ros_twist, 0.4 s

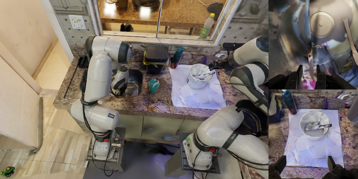R 343 -363 564, 45 1 -89, 1 -100 -1, 89. L 425 261 96, 3 9 -100, 92 -39 -1, 34. Camera -316 74 1241, 57 6 -82, 9 -100 -1

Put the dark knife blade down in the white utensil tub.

right_twist: {linear: {x: -0.001, y: -0.001, z: 0.001}, angular: {x: 0.01, y: -0.01, z: 0.00}}
right_gripper: {position: 0.089}
left_twist: {linear: {x: 0.001, y: 0.000, z: 0.001}, angular: {x: 0.00, y: 0.00, z: 0.00}}
left_gripper: {position: 0.034}
